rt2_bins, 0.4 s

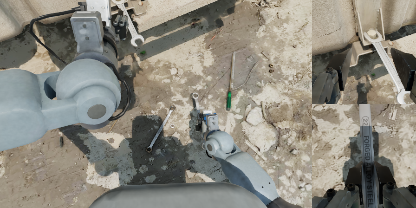R 442 -214 66, 57 4 -82, 8 -100 0, 14. L 520 110 725, 90 1 -43, 1 -100 0, 50. Camera 101 13 1185, 36 -1 -93, -4 -100 0

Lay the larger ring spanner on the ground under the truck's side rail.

0 164 134 129 129 128 127 255 128 128 128 128 128 128 130
